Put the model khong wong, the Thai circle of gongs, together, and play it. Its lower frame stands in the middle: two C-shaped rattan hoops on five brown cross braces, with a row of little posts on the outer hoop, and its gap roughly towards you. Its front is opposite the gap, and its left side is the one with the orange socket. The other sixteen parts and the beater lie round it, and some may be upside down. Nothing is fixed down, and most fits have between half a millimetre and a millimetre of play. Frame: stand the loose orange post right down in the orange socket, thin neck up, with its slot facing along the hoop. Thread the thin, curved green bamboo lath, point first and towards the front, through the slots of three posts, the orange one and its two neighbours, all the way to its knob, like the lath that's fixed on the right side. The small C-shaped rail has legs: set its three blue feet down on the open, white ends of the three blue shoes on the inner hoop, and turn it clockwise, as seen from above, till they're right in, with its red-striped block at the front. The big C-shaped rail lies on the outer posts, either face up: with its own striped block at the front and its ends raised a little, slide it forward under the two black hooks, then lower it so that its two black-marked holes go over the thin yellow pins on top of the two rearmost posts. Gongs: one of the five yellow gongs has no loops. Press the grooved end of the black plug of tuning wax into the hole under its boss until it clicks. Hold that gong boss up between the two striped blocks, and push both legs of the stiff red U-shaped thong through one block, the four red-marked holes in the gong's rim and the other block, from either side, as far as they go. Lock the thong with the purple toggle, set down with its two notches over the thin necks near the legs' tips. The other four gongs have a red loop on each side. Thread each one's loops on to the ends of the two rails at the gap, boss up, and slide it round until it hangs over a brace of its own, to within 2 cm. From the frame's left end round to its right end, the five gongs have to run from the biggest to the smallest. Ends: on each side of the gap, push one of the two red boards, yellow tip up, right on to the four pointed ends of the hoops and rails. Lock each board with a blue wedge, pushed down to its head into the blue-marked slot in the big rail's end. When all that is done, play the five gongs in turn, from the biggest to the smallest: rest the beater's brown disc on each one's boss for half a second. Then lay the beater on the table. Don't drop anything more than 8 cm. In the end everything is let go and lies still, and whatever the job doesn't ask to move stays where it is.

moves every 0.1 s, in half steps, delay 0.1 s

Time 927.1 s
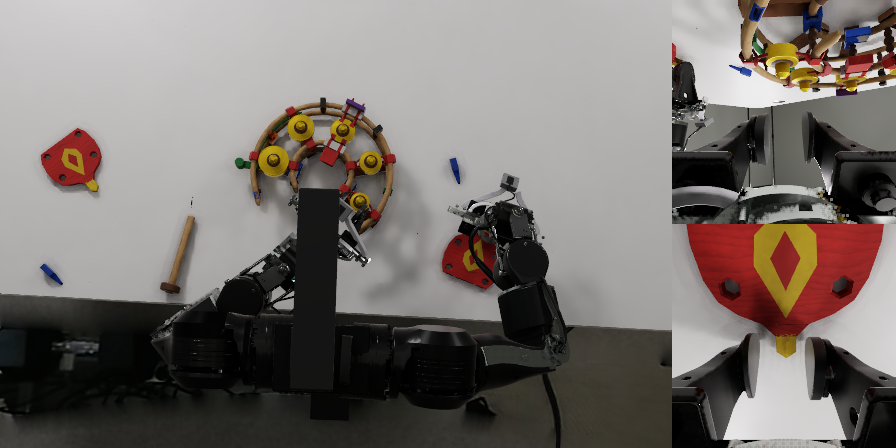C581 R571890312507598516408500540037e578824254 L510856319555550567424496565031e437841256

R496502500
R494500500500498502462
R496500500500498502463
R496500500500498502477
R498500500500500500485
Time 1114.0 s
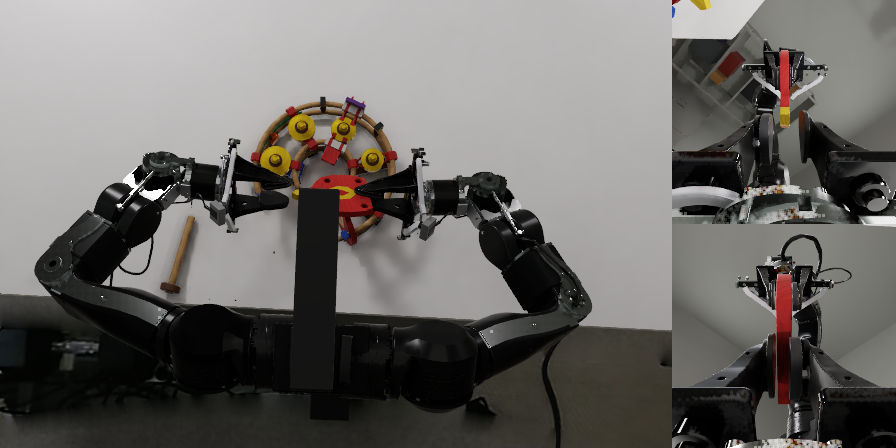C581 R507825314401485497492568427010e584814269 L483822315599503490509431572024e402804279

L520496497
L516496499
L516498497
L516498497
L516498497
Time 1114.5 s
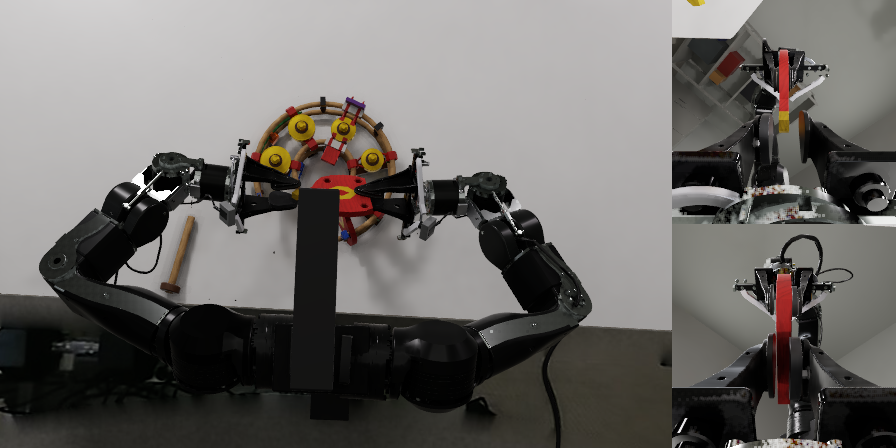C581 R507825314401485497492568427010e584814269 L487822314599503490509431572024e403805280

L514500497
L512500497
L512500497
L512498497
L510498498
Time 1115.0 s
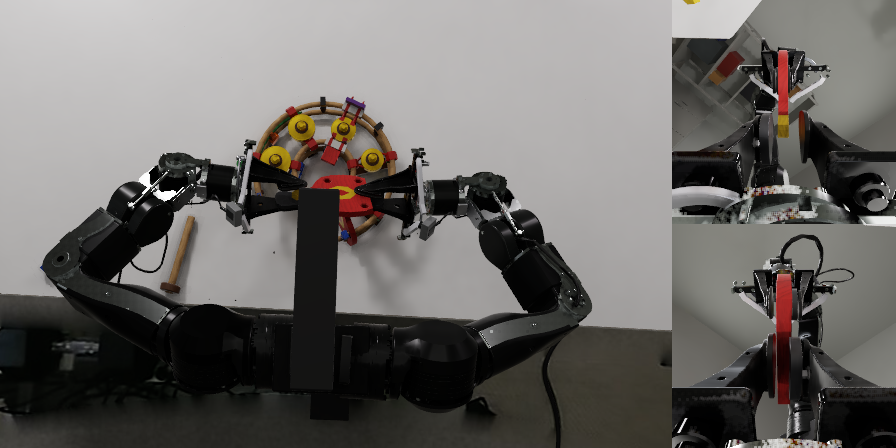C581 R507825314401485497492568427010e584814269 L489822314600503490509431572024e404806281

L510500498
L510500498
L510500498
L508500498
L508500498
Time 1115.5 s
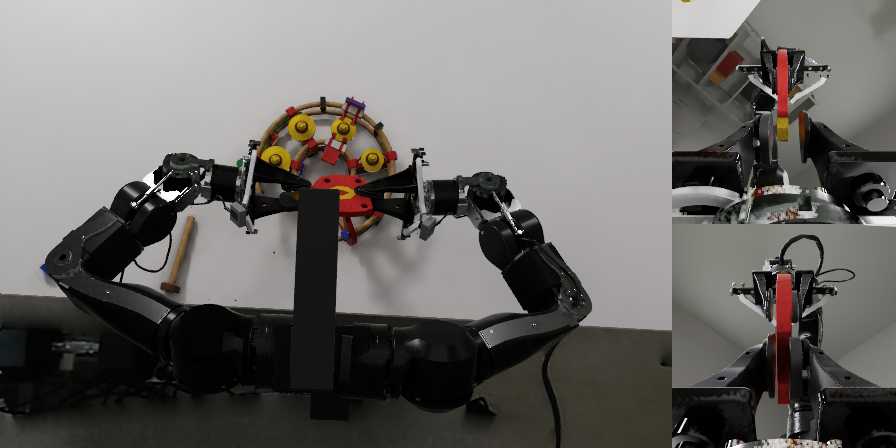C581 R507825314401485497492568427010e584814269 L490822314599503490509431572024e405807281

L508500498
L508500498
L508500498
L510500496
L510500496
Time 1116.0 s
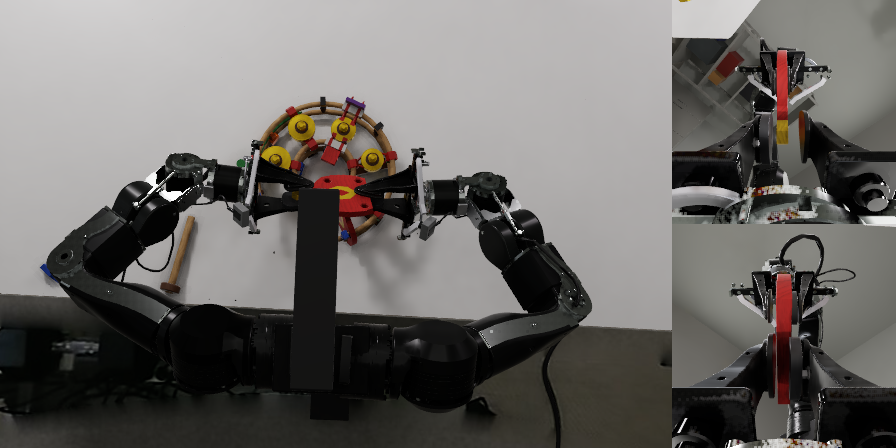C581 R507825314401485497492568427010e584814269 L492822314600503490509431571024e405807282

L508500498
L506502498
L504502498
L504502498498500500475
L502502498498500502475
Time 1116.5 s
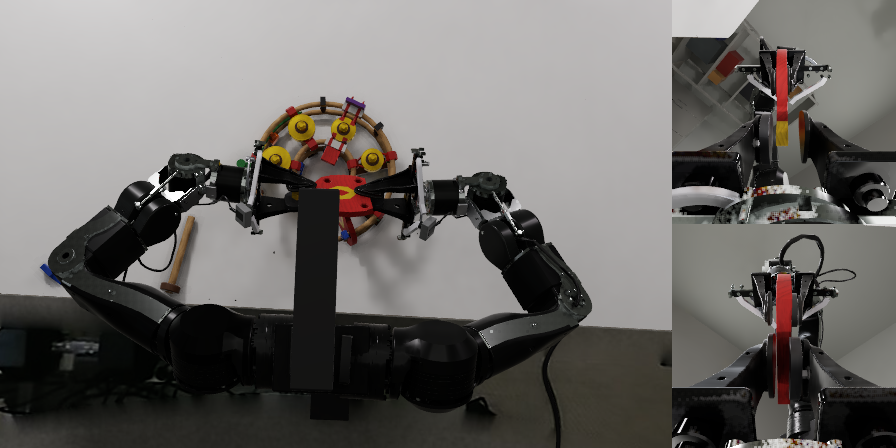C581 R507824314401485497492568427010e584814269 L492822314599503490509431572012e406807282

L502502498498502500488
L502500498500500500490
L502500498500500500490
L502500500500500500490
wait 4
R500500500500500500516
R500500500500500500516
R500500498500500500513
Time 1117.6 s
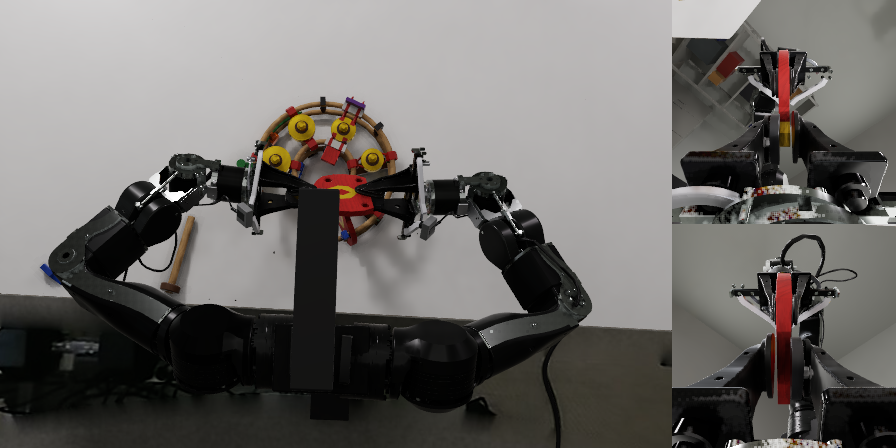C581 R507824314401485497492568427023e584814269 L493822314600503490509431572010e406807282

R500498500
R500500498
R500500498
hold
hold
hold
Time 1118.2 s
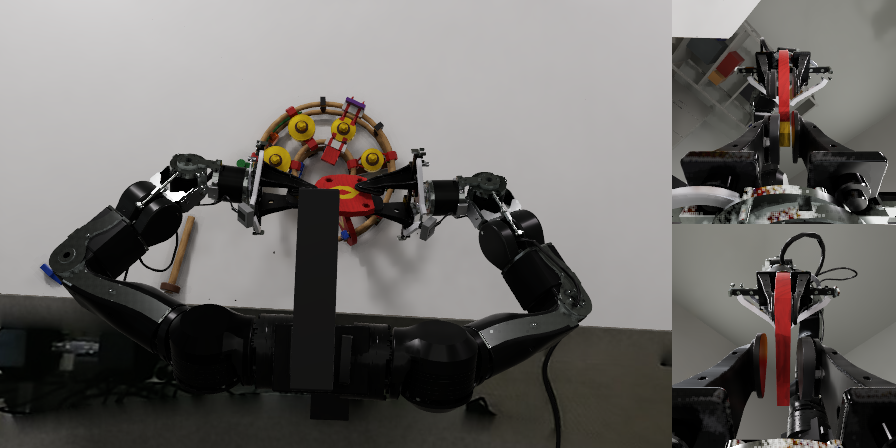C581 R507824314401485497492568427025e585813268 L493822314599503490509431572010e406808282

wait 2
R522504503e508492500
R566510505e520474495
R584516508e526468493
R557510512500506496500e518478495
R520502507
R504500502
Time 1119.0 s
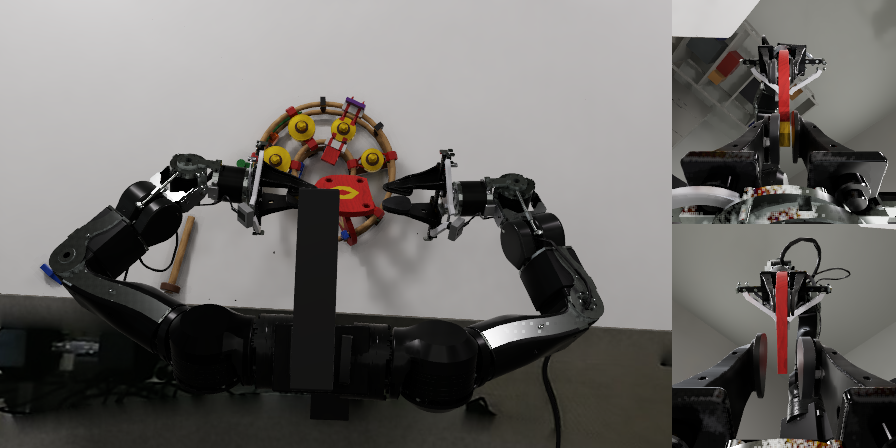C581 R518826315401485498491568427025e588810267 L493822314599503490509431572010e406808282

hold
hold
R500498504e500498502
R502498510500506500500e500498500
R505496520500512500500e502498498
R507498530500518498500e504498494
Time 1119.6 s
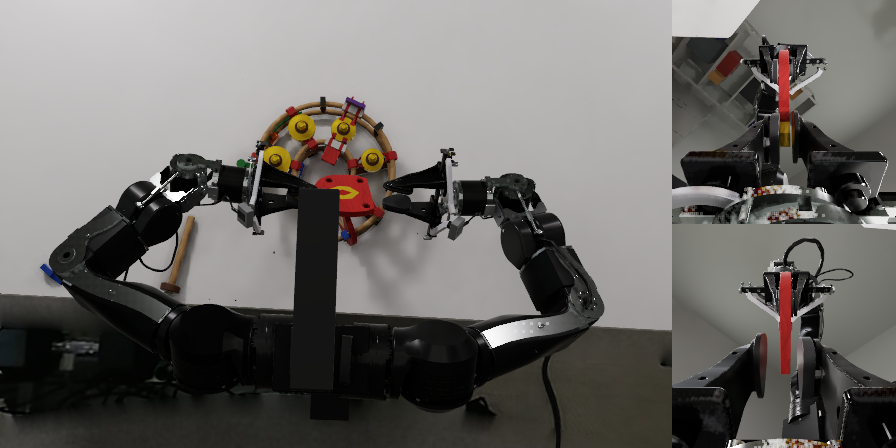C581 R518826316401485501489568427025e588809267 L493822314599503490509431572010e406808282

R512496538498524498500e504498492
R516496545498528498500e505498488
R522496551496534498500e507496488
R528496557494538498500e507494486
R536498559490540498500e509494484
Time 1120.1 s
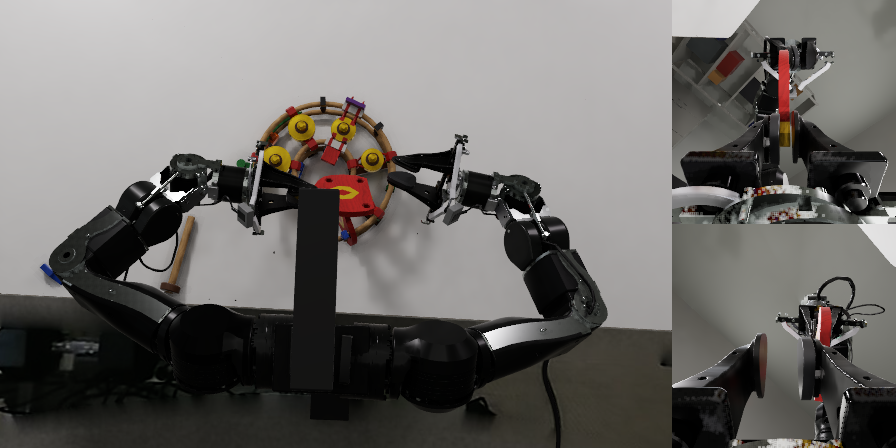C581 R522825329405487528471566430025e589809265 L493822314599503490509431572010e406808282

R547500560488544499500e509494482
R555502562486546497500e509494480
R562508557482548497500e509492480
R570512553478550499500e509492480
R576518547474550499500e509490480
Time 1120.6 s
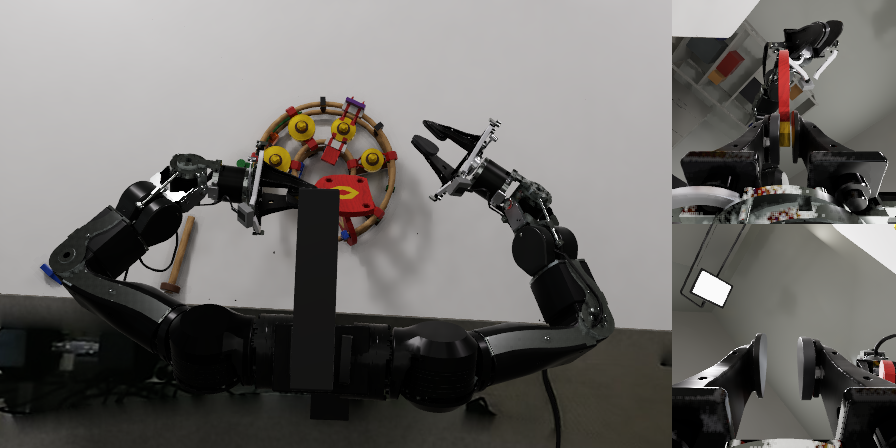C581 R536826345424495565444556439025e591807261 L493822314599503490509431572010e406808282

R580522539472548497500e509490480
R583526529470546497500e509488480
R585532518466546499500e509488480
R582538507462544502500e509488480
R578540493460542502500e509486480
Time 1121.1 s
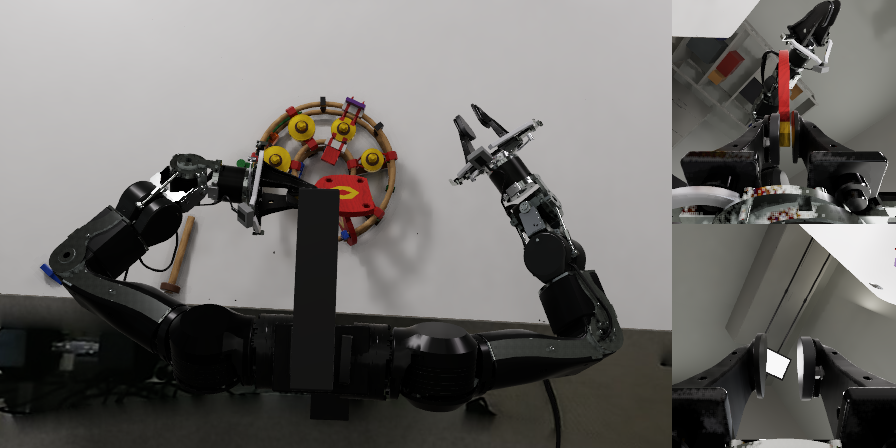C581 R556834353457519588421540453025e593805257 L493822314599503490509431572010e406808282

R573542481460538502500e509486480
R565544469458536502500e509486482
R558544462456532502500e507486482
R548542452456528504500e507486484
R540538446458526504500e507486484
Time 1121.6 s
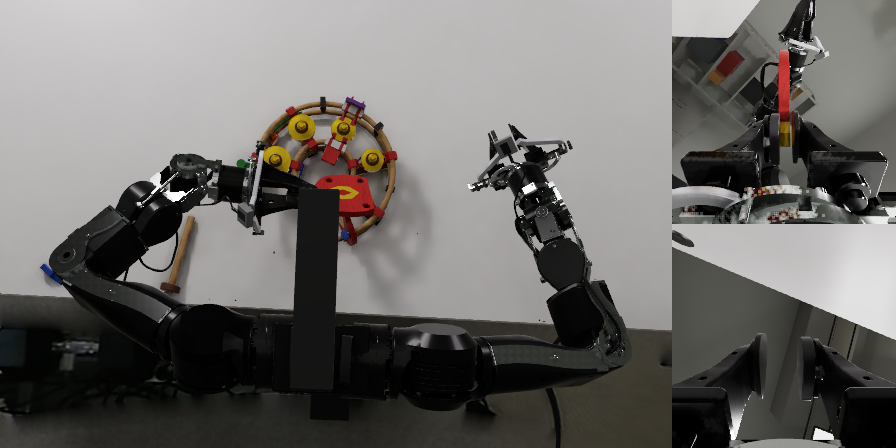C581 R572846345483552584408523468025e595802253 L493822314599503490509431572010e406808282

R530536441458522504500e507486486
R521532439460518506500e505486488
R518526441462514506500e505486488
R514520441464512506500e506488490
R508514446468510505500e504488490
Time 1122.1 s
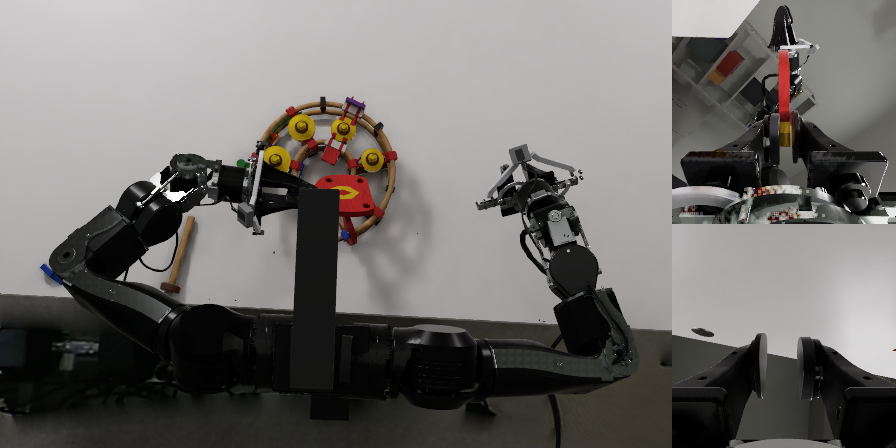C581 R577854330491578563403508477025e596799250 L493822314599503490509431572010e406808282

R504510450472508503500e504490492
R502508456476506503500e504492492
R500504464482504503500e504492494
R501502474486502503500e502494496
R501502484492502500500e502496498
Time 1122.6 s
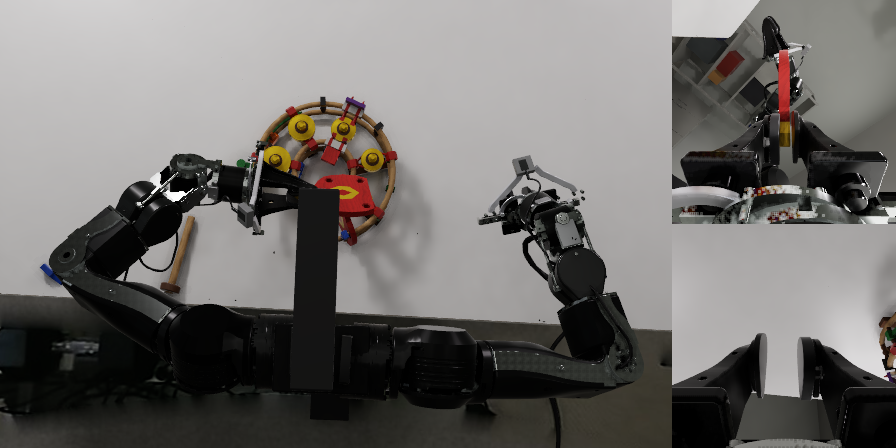C581 R577856320491588547402501481025e597798248 L493822314599503490509431572010e406808282

R502500494e500498498
hold
hold
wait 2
L500488500
L500476500
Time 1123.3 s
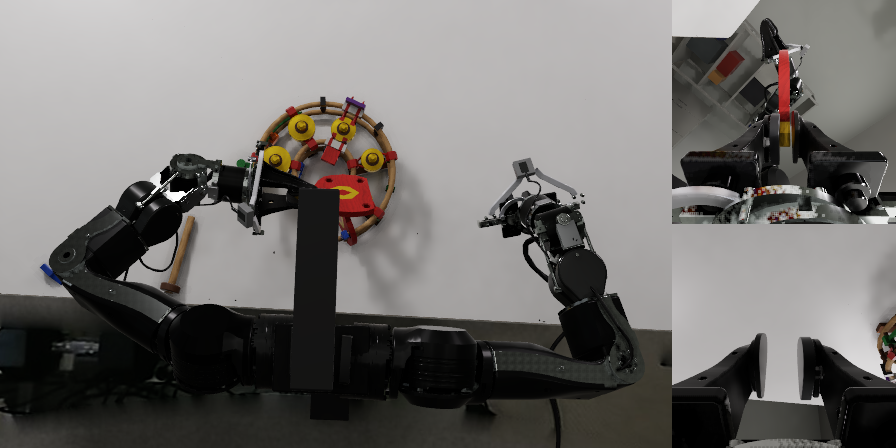C581 R577856319492589546402501481025e597797248 L493822314599503490509431572010e406807282

L500468500
L498464504
L498464504
L498470504
L498470504
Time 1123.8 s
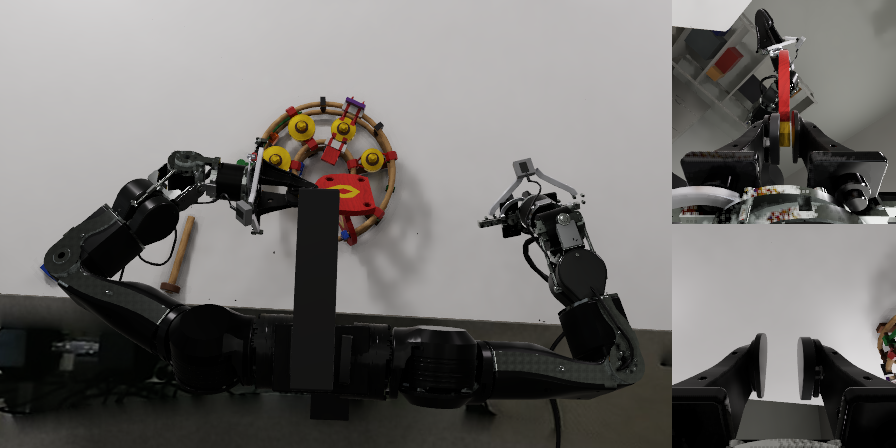C581 R577856319492589546402501481025e597797248 L493815313599502489509432573010e405805283

L498468502e490474506
L498464502e490470508
L498466502
L500466504
L500472502
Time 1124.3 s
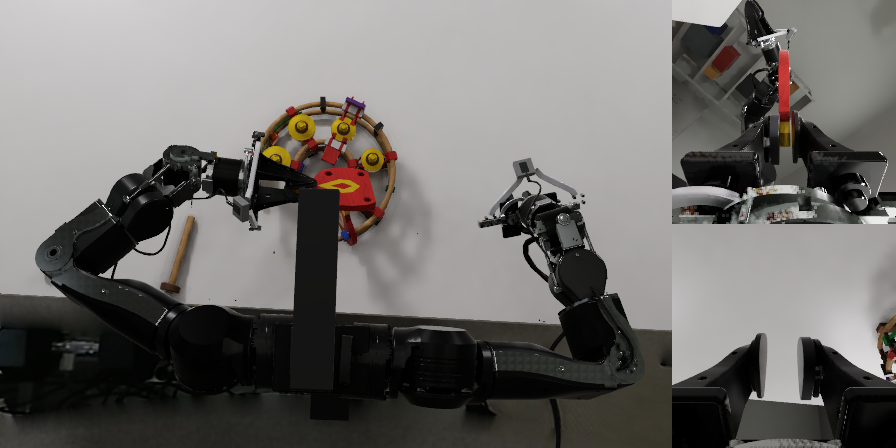C581 R577856319492589546402501481025e597797248 L493807314599502490509432573010e403800284

L500472502
L498468502
L498464502
L498464502e492472504
L500464502e492470504
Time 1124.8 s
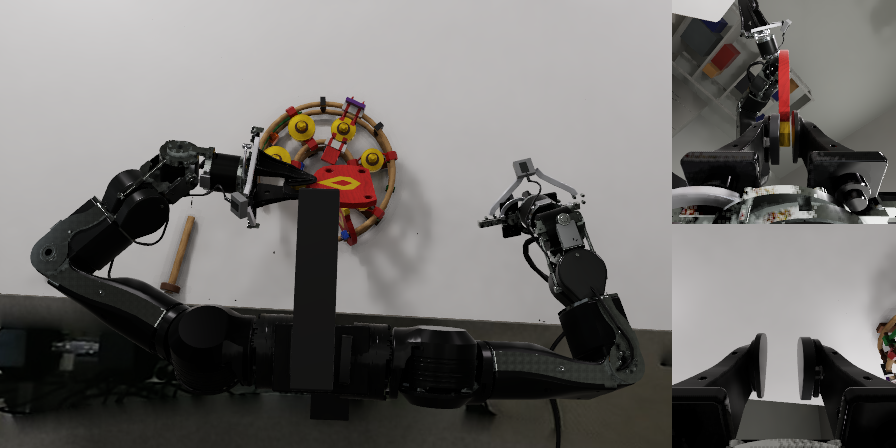C581 R577856319492589546402501481025e597797248 L493800314599502489509432573010e402798284

L498472502
L498484502
hold
hold
hold
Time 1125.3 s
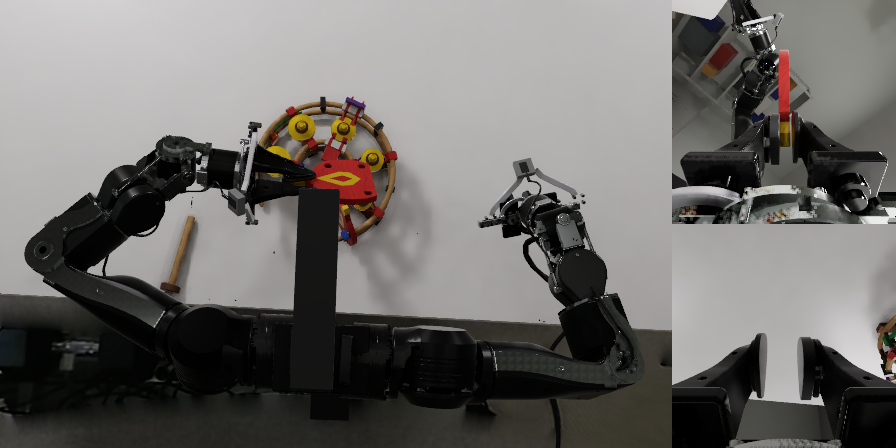C581 R577856319492589546402501481025e597797248 L493797314599502490509431572010e402794285

hold
L502500500502498502490e500500500
L508502504502496502490e502502504
L518500509500494500490e506504510
L527500515500490500490e513508515
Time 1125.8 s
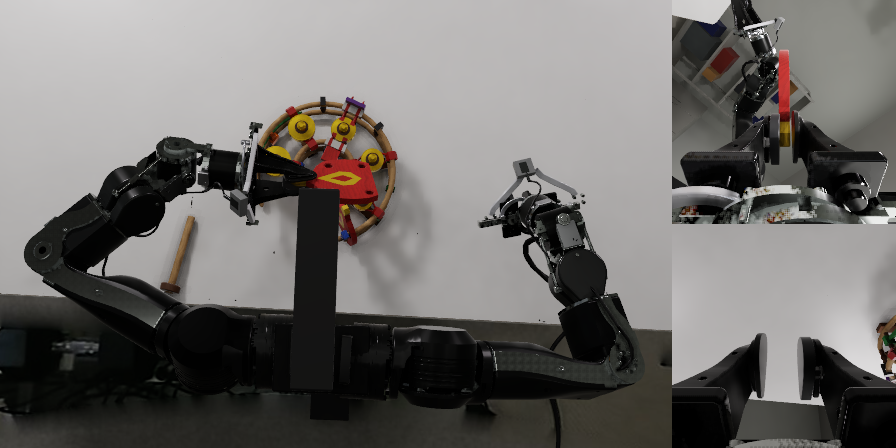C581 R577856319492589546402501481025e597797248 L494798315600504493508431572010e402795286

L537500516502488502490e517512521
L543500518500488502490e521514527
L547498518498486502490e525516531
L551498518498484504490e527516533
L551498516496484506490e531516535
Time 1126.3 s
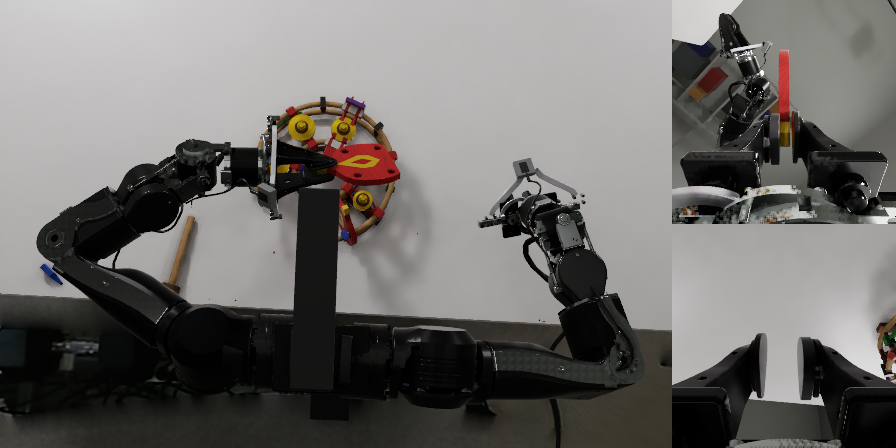C581 R577856319492589546402501481025e597797248 L503799321599510507501433574010e407797291

L551500516494484506490e533516535
L549502512492484506490e535516535
L546506506490484508490e537516534
L544510500489484512490e539514532
L540512494489486514490e541514532
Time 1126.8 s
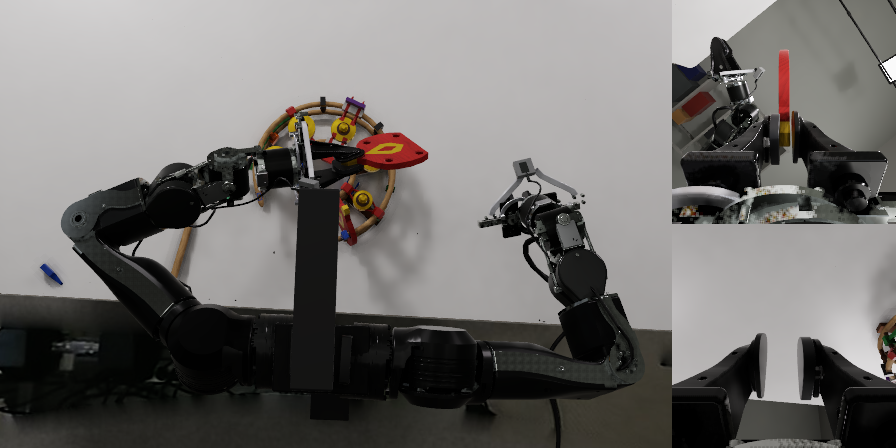C581 R577856319492589546402501481025e597797248 L513803324595522522495440580010e414800298

L536512490489490514490e539512530
L529512487487492515490e539510526
L525514485489492514490e537510524
L521512483491492512490e533508521
L515512483491494512490e529506517
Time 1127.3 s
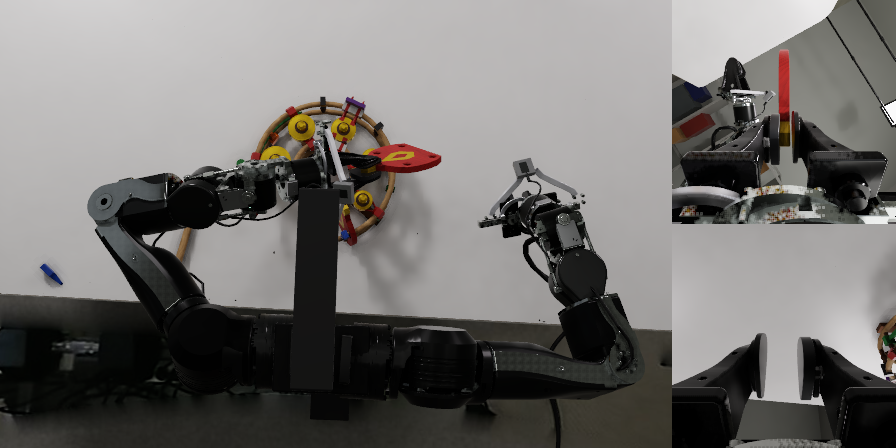C581 R577856319492589546402501481025e597797248 L518808322588538528495449586010e422803304

L511510484493498512490e525506515
L509506488494498508490e520504511
L508498492e512504507
L506496496e506502504
L504496500
